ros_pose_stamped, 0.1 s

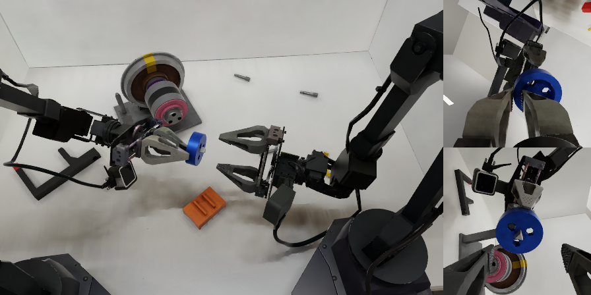R 193 -51 232, 41 91 1, 22 -11 97, 68. L 202 22 238, -45 -89 -1, 78 -39 -49, 10. Camera -119 -3 715, 56 -8 -83, -15 -99 -1
right_pose: {position: {x: 0.1932, y: -0.0512, z: 0.2323}, orientation: {x: 0.230, y: 0.663, z: 0.709, w: 0.063}}
right_gripper: {position: 0.0676}
left_pose: {position: {x: 0.2025, y: 0.0221, z: 0.2375}, orientation: {x: 0.492, y: 0.514, z: -0.672, w: 0.205}}
left_gripper: {position: 0.0097}

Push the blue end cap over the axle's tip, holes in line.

right_pose: {position: {x: 0.1941, y: -0.0536, z: 0.2256}, orientation: {x: 0.243, y: 0.666, z: 0.703, w: 0.058}}
left_pose: {position: {x: 0.2025, y: 0.0226, z: 0.2363}, orientation: {x: 0.484, y: 0.517, z: -0.676, w: 0.206}}
left_gripper: {position: 0.0000}
